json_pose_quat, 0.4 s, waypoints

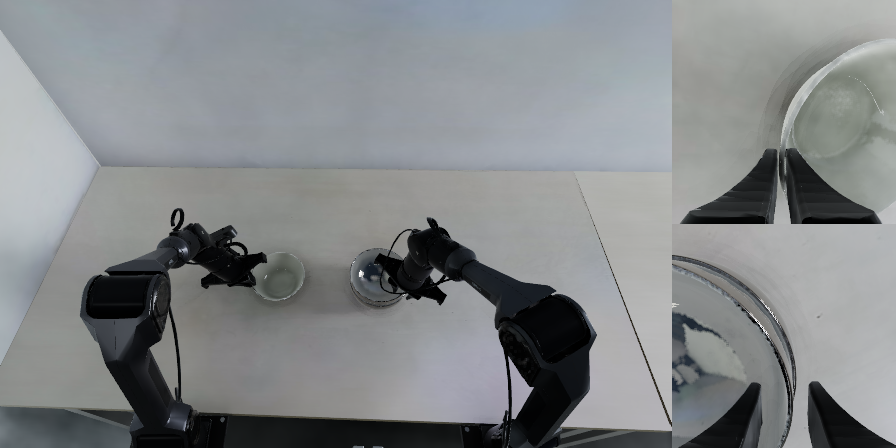R 303 -129 90, 4 8 -100, -55 -83 -9, 25. L 339 231 57, 7 -37 -93, 23 -90 38, 4. Camera -88 4 936, 56 2 -83, 2 -100 -1
{"right": {"position": [0.303, -0.129, 0.090], "rotation": [0.047, -0.957, 0.285, -0.008], "gripper": 0.025}, "left": {"position": [0.339, 0.231, 0.057], "rotation": [0.191, 0.974, 0.122, 0.014], "gripper": 0.004}}

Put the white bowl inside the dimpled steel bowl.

{"right": {"position": [0.302, -0.130, 0.102], "rotation": [0.046, -0.957, 0.285, -0.007], "gripper": 0.026}, "left": {"position": [0.339, 0.229, 0.071], "gripper": 0.000}}
